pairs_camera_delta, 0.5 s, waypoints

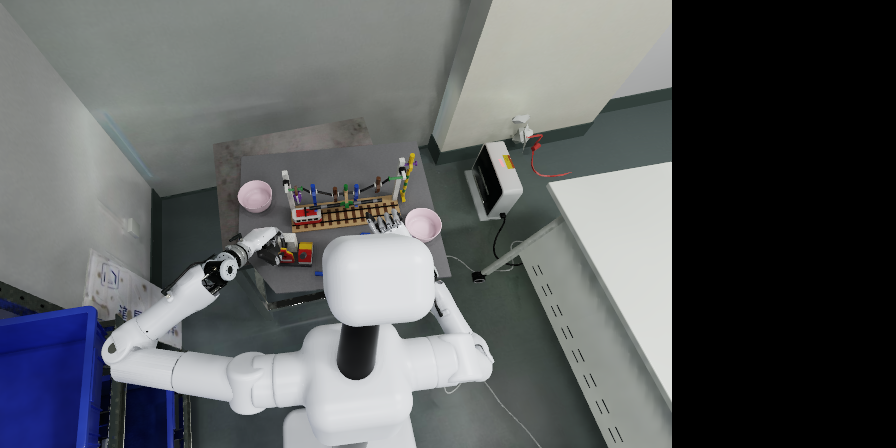R 86 -26 1014, -77 -57 30, -29 -11 -95, 20, tips -39 129 188, -45 168 207, -50 121 152, -70 125 143, -91 131 136. L -155 82 1105, 66 39 64, 5 -88 48, 10, tips 22 105 200, 22 152 212, 33 118 159, 55 122 155, 77 127 151. Camera 1124, -2 -48 -88

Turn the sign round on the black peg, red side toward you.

R: position x=+0 y=+0 z=+0 grip=+6 thumb thumb_x=+0 thumb_y=+0 thumb_z=+0 index index_x=+0 index_y=+0 index_z=+0 | L: position x=-1 y=-9 z=+7 rotation rx=-0.1 ry=-0.1 rz=-0.1 grip=-10 thumb thumb_x=+0 thumb_y=+0 thumb_z=+0 index index_x=+0 index_y=+0 index_z=+0
